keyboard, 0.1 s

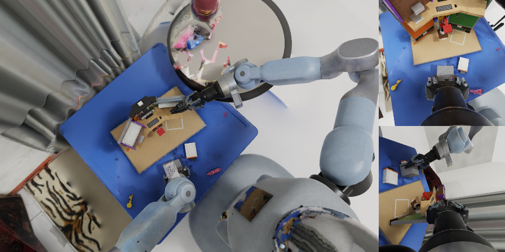R -55 1071 220, -90 15 -40, -21 -97 10, 19. L -54 1259 9, -9 97 24, 92 -1 39, 60. Camera 1304, 0 99 15, 100 0 0

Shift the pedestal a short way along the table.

L> a2 r16 x41
